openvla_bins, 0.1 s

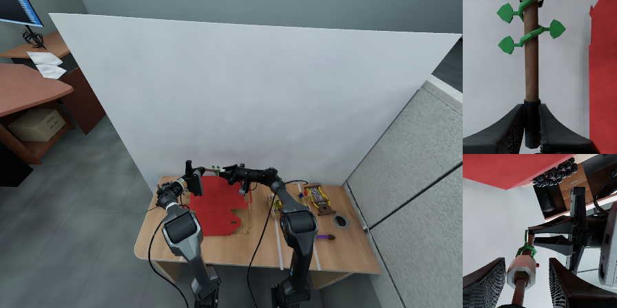R -38 87 882, -92 -4 40, -38 41 -83, 41. L -145 80 922, 52 -38 77, 11 92 39, 15. Camera 924, 3 -69 -72

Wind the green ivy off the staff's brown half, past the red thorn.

128 128 128 128 128 128 108 128 128 128 128 128 128 0
